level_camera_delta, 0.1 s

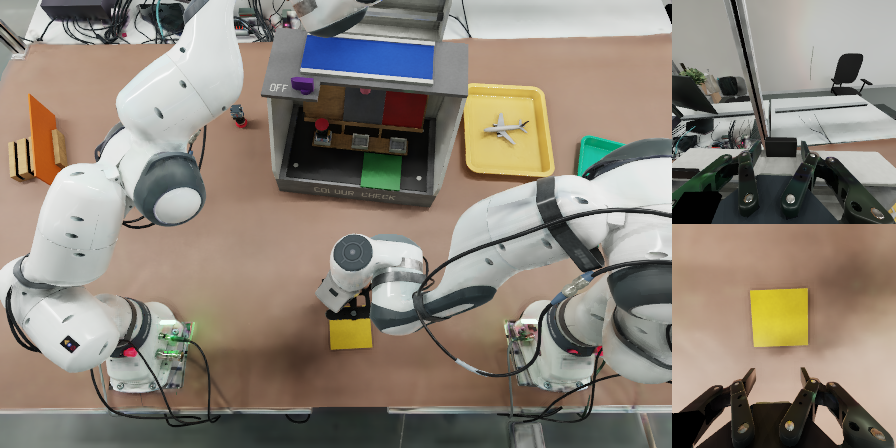R 24 986 179, 0 100 0, -100 0 -5, 70. L 86 540 804, 11 48 87, 99 -1 -13, 64. Camera 1042, -1 94 35, 100 1 0

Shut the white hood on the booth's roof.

R500500500500500500500 L500498500501500501459
